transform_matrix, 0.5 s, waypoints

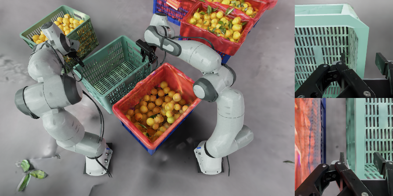R 570 47 293, -22 25 -94, 72 69 1, 54. L 570 520 291, 9 -12 -99, 73 69 -2, 55. Camera -171 46 1163, 46 -1 -89, -1 -100 0
right matrix: -0.655 0.722 -0.224 0.570 0.678 0.692 0.248 0.047 0.334 0.011 -0.942 0.293; gripper: 0.054
left matrix: -0.682 0.726 0.088 0.570 0.716 0.687 -0.121 0.520 -0.149 -0.019 -0.989 0.291; gripper: 0.055

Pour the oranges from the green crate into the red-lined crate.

right matrix: -0.676 0.719 -0.164 0.556 0.661 0.689 0.296 0.039 0.326 0.092 -0.941 0.366
left matrix: -0.665 0.725 0.180 0.558 0.722 0.686 -0.091 0.517 -0.190 0.069 -0.979 0.364
